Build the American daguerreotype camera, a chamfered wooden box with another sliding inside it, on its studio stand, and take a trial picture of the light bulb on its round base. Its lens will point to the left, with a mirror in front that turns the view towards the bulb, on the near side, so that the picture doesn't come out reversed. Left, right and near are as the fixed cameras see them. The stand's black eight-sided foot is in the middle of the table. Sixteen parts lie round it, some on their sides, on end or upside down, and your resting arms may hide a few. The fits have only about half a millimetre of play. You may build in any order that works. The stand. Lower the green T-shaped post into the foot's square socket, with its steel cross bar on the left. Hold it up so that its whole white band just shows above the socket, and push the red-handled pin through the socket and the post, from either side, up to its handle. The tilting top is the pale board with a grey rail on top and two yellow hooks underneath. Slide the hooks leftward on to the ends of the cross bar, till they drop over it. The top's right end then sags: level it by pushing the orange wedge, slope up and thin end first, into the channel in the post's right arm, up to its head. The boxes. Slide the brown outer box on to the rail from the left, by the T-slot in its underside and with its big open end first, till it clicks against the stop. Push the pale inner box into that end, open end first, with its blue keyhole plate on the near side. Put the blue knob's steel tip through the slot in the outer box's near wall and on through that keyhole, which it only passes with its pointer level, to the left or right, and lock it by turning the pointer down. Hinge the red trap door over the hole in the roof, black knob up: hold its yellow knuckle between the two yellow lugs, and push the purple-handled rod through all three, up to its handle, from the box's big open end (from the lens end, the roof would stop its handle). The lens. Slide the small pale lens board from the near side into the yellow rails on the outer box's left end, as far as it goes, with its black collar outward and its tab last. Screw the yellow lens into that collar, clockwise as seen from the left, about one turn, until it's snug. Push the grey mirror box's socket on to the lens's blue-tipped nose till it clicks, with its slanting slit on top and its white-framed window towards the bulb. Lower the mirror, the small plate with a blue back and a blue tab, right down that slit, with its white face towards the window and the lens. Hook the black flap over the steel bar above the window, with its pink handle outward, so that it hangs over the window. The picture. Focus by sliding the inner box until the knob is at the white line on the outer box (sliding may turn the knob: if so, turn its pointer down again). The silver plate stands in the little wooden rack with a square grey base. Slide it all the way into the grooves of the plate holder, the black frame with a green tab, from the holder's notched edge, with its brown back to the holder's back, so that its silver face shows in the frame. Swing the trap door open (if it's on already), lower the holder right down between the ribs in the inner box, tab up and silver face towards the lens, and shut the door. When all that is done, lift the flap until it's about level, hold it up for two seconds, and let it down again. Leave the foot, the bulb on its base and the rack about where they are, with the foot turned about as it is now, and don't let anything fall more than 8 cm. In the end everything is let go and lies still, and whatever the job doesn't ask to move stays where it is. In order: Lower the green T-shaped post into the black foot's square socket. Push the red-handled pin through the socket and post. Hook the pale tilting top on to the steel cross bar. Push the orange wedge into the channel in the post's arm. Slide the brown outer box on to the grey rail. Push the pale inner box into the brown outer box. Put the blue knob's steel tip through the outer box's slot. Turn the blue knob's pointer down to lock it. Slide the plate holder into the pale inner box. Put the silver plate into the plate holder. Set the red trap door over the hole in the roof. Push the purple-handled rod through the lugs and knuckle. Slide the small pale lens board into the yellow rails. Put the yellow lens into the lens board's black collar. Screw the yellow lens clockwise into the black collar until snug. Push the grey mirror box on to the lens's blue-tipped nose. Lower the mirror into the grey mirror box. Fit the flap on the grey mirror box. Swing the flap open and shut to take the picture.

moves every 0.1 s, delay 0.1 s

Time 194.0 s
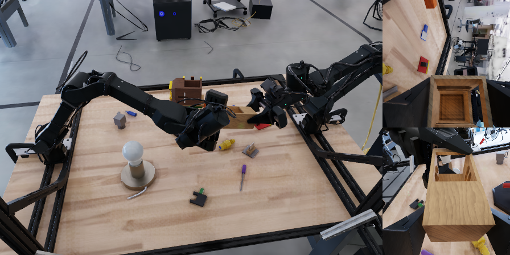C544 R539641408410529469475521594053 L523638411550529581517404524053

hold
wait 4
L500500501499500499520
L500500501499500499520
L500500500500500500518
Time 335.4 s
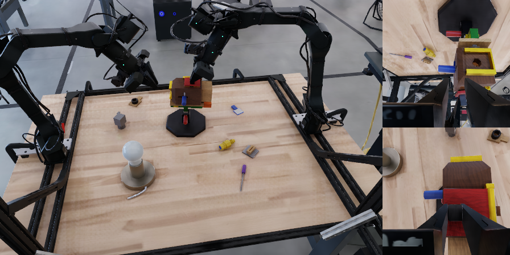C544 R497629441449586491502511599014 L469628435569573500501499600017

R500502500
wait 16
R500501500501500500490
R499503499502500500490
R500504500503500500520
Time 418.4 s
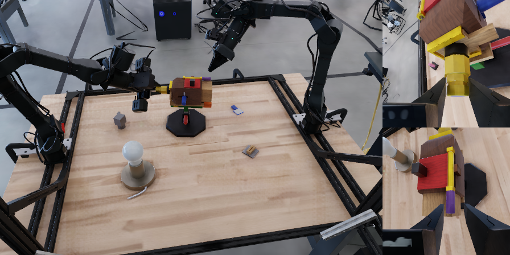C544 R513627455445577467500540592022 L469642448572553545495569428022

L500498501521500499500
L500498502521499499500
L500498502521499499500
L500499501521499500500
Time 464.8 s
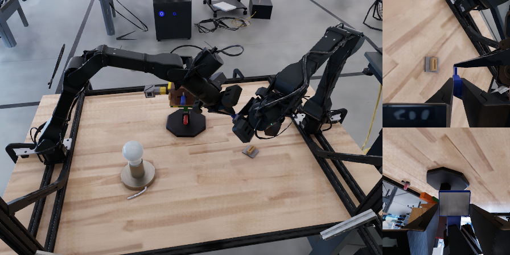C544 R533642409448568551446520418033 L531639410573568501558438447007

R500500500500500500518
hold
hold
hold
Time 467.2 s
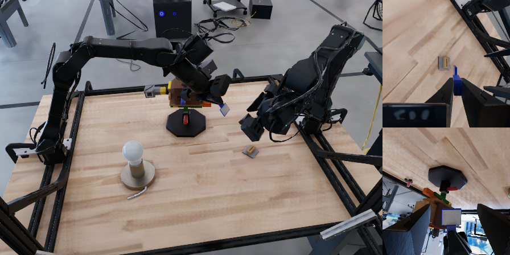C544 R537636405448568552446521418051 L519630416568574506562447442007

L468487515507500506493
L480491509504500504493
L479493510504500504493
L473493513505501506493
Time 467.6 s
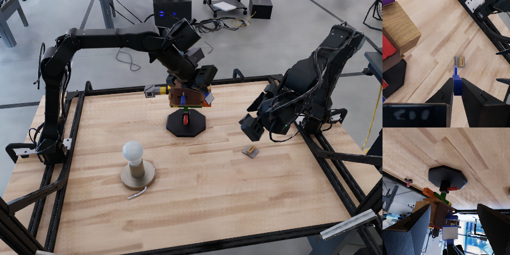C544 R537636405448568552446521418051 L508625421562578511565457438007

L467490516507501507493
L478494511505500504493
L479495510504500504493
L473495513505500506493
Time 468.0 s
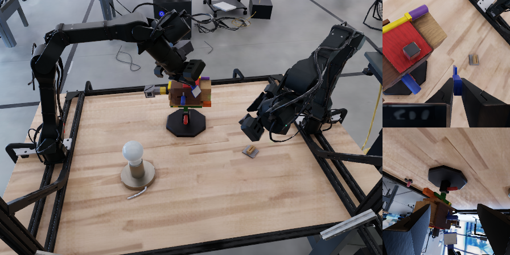C544 R537636405448568552446521418051 L498622426557581516567466434007

L466494517507500507493
L478496511505500504493
L478498510504500504493
L472498512505501506493
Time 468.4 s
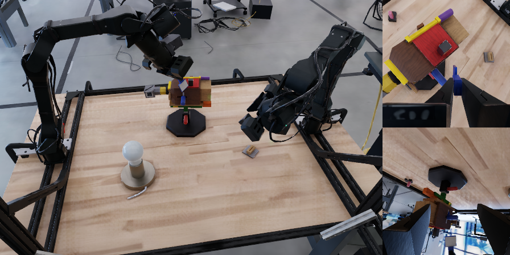C544 R537636405448568552446521418051 L487619431551583522569476432007

L465498516507501508493
L478498511505501504493
L478500511505500504493
L472502514505500506493
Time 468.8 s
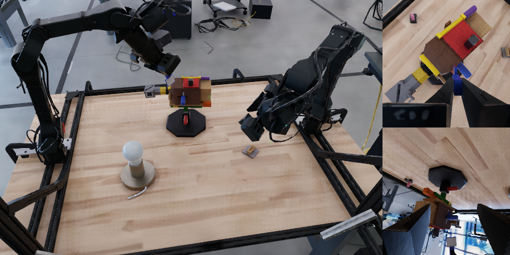C544 R537636405448568552446521418051 L477618436545585527570486430007

L465502517506500507493
L478502511505500505493
L481505509504500504493
L479508509504501504493
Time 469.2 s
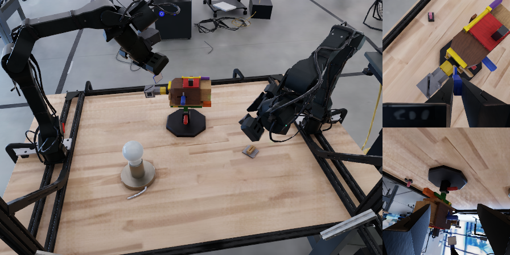C544 R537636405448568552446521418051 L467619441539586533570495429007

L477508511504500504493
L482506509504500504493
L490504504502500503493
L495507503
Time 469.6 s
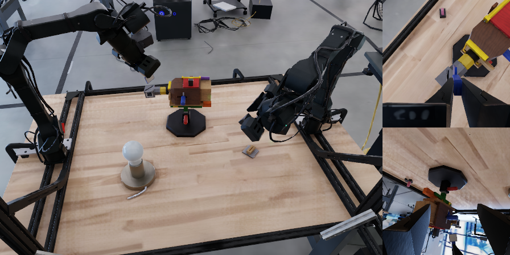C544 R537636405448568552446521418051 L459622445535586537570502428007

L497509502501500501493
L497510502
L497508502
L498506502
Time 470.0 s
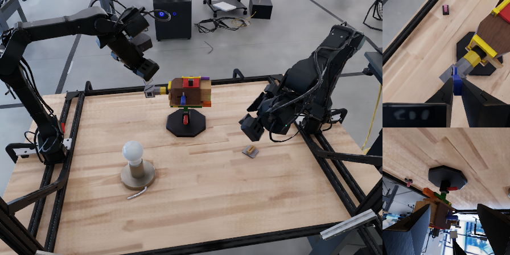C544 R537636405448568552446521418051 L458625446533586538570504428007

L499504501501500500493
L500504500
L500504500
L500505501
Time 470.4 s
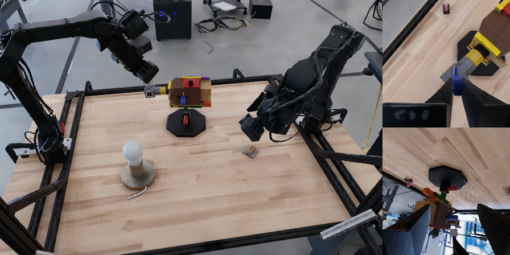C544 R537636405448568552446521418051 L458627446534586538570505428007

L500505500
L499503500
L500501500
hold
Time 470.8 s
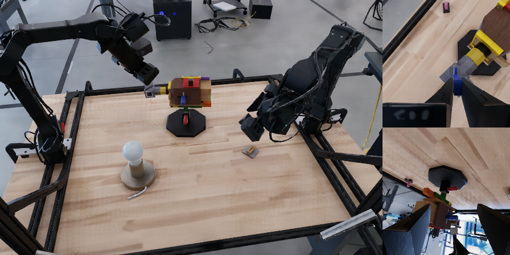C544 R537636405448568552446521418051 L458628446533586538570505428007

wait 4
L500501500
L501502500500501500493
L500504500
L500504500
L500504499
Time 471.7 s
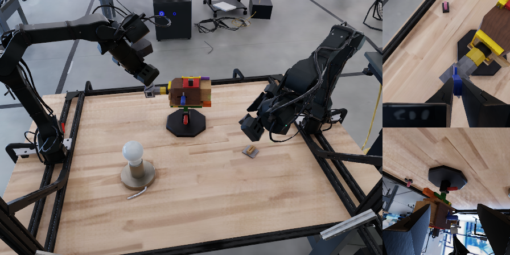C544 R537636405448568552446521418051 L458629446534586538569505428007

L499503498
L499502498
L499501498
hold
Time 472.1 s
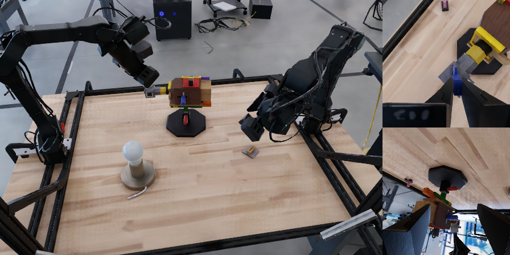C544 R537636405448568552446521418051 L458630445534586538569505427007

hold
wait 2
L500500501498500500509
L500501501496500501500
L501501502492499503500
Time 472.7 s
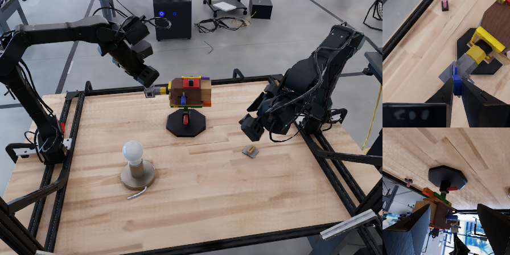C544 R537636405448568552446521418051 L458630445533587536569504428008

L501502502488499505500
L501503502488499504500
L502504502490500502500
L501507501494500502500
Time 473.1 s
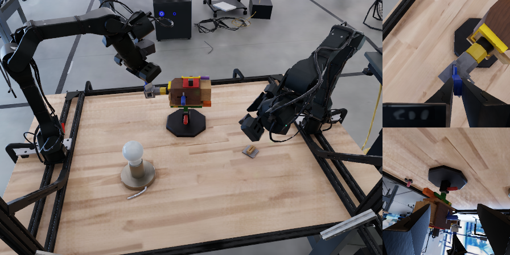C544 R537636405448568552446521418051 L458631446528593523570496429008

L501506501497500501500
L501507501
L502507501
L501506501
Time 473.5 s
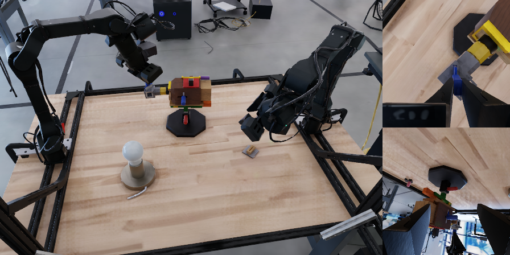C544 R537636405448568552446521418051 L459633446527594521570495429008

L501504500
L501505500
L501505500
L500504500
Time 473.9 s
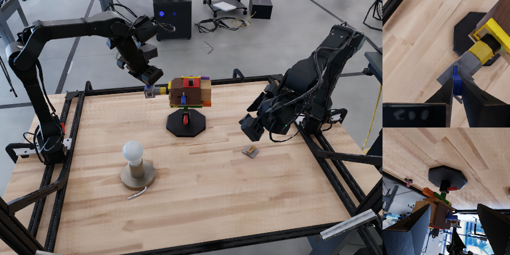C544 R537636405448568552446521418051 L459636447527594521570495429008

L501502500
hold
hold
hold
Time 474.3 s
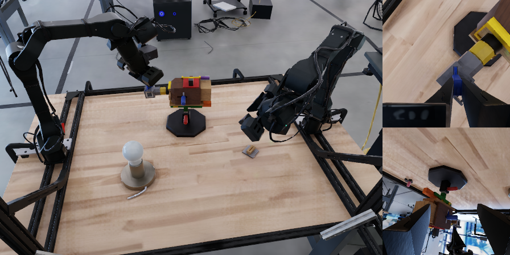C544 R537636405448568552446521418051 L459636447527594521570495429008

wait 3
L500500500500500500516
L499501500500500500516
L500500500500501500511
L500500500
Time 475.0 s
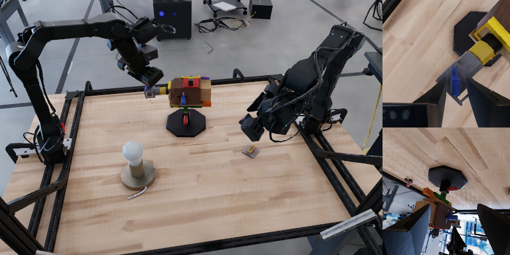C544 R537636405448568552446521418051 L459637447527594520570495429023

hold
hold
hold
L500497499
L499495499
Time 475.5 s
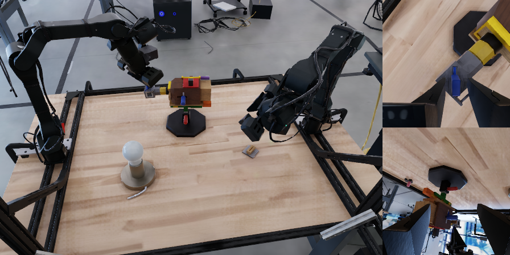C544 R537636405448568552446521418051 L459636447527594520570495429023

L496488497
L493480497
L494480496
L495484497
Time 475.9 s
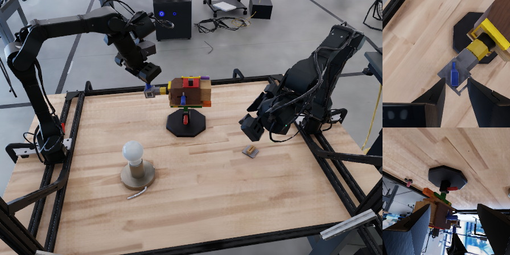C544 R537636405448568552446521418051 L457631446527594520570495429023

L497492498
L499497499
hold
hold
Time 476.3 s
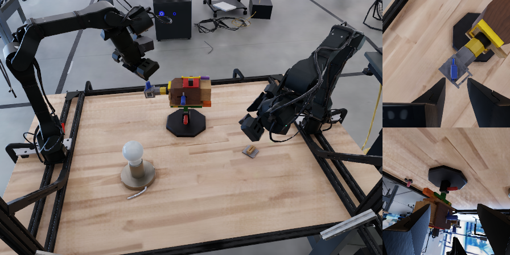C544 R537636405448568552446521418051 L456628445527594520570495428023

R499502503499501500500
R496505509495507502500
R493509518489515504500
R490513528483523507500
R489516536478530511500
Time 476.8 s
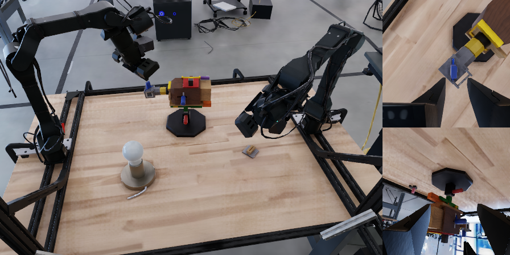C544 R535640412454572552431508428051 L456628445527594520570495428023

R489519543475535513500
R489519548473539516500
R490519553472543519500
R493518556472545521500
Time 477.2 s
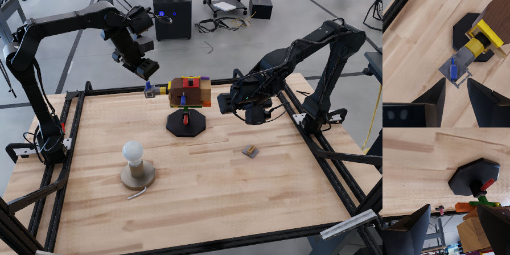C544 R531646428463580547408476469051 L456628445527594520570495428023

R497516557473546523500
R501514559474546524500
R504512559476544525500
R508509556478542525500
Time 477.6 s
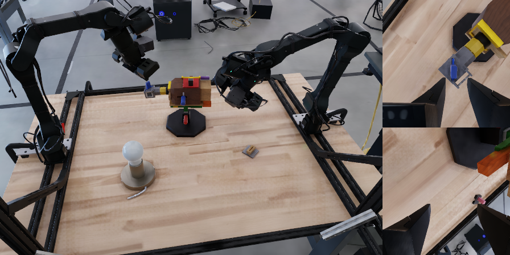C544 R531654454465585539430448549051 L456628445527594520570495428023

R511506552480539524500
R513504547483534523500
R514502541486529521500
R513501533490523517500
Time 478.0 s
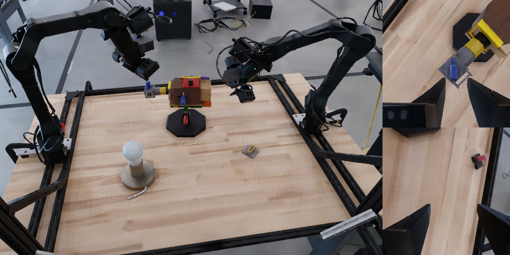C544 R535656471458583538476450583051 L456628445527594520570495428023

R510500524492518513500
R506499514496511508500
R502498505498504503500
hold
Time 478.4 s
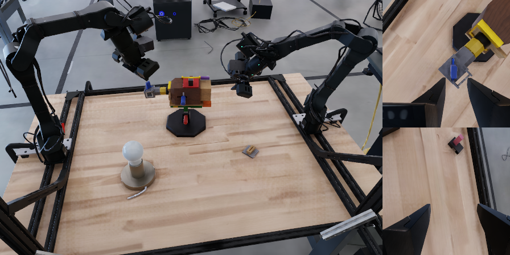C544 R539656479455580541502456590051 L456628445527594520570495428023

hold
hold
hold
R496501503499502502481
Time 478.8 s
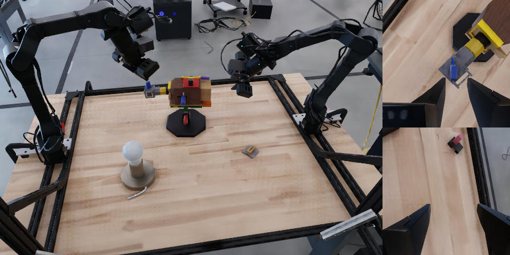C544 R539656479455580540502456590051 L456628445527594520570495428023

R493503505498505504481
R490504507496508506487
R489504507495509507500
R488504508495509507500
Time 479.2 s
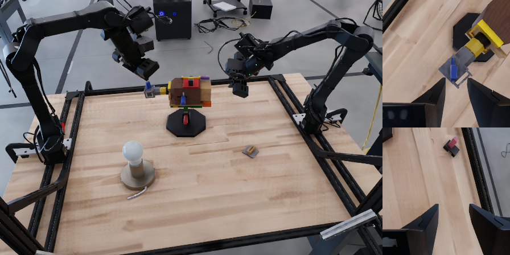C544 R535657482453578541513460591033 L456628445527594520570495428023

R491504506496506504500
R491503505496506505500
R490504506496507506500
R488505507496508506500
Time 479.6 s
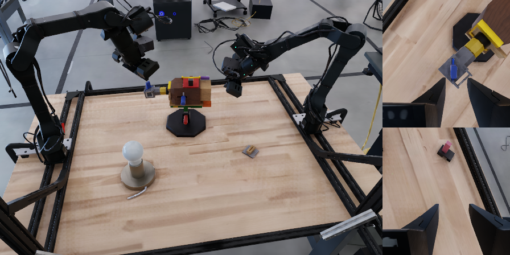C544 R532659484452578541523466591033 L456628445527594520570495428023

R489504506496507505500
R489504506496507505500
R488504506496508506500
R487504506496508506500
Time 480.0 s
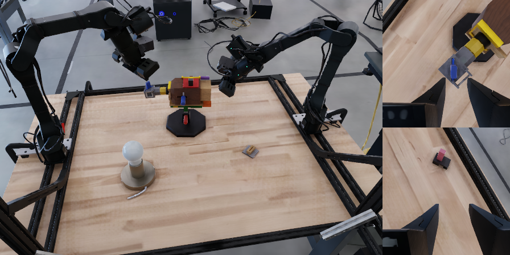C544 R528661486451576542535473590033 L456628445527594520570495428023

R487504506496507506500
R487505505496507505500
R487505504496507505500
R486504504496507506500
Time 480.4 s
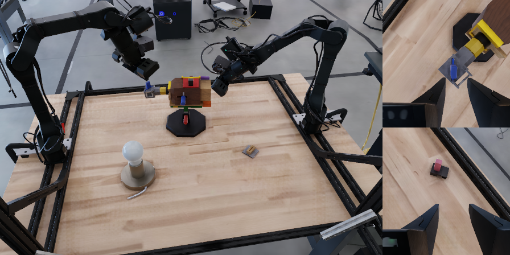C544 R522663488450575544547481586033 L456628445527594520570495428023

R487504504496506506500
R490502504497505504500
R491503502497504503500
R490502502498504503500
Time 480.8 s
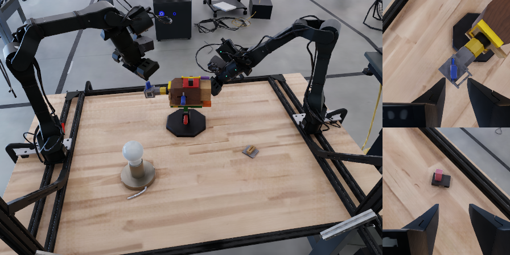C544 R518664490448574544554488583033 L456628445527594520570495428023

R490504502498504503500
R490502502498504503500
R492502501498503503500
R493502502498503503500
